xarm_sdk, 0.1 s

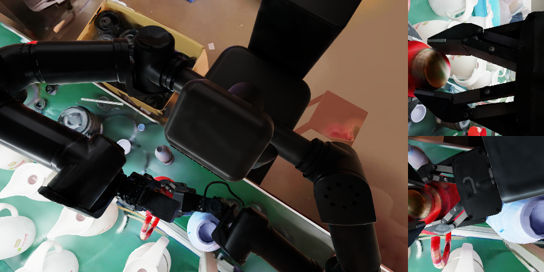R 262 -96 386, -2 17 -99, 99 15 1, 43. L 262 -94 337, 39 -85 -36, -91 -42 0, 60. Camera 192 37 1076, -22 -15 -96, -56 83 0
right.set_servo_cartesian([261.8, -96.1, 386.4, 179.5, -9.9, 98.7])
right.set_gripper_position(339)
left.set_servo_cartesian([261.6, -94.2, 336.9, 179.7, -68.6, -65.0])
left.set_gripper_position(475)

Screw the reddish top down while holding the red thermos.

right.set_servo_cartesian([261.5, -96.3, 386.4, 179.9, -9.9, 95.4])
right.set_gripper_position(254)
left.set_gripper_position(149)
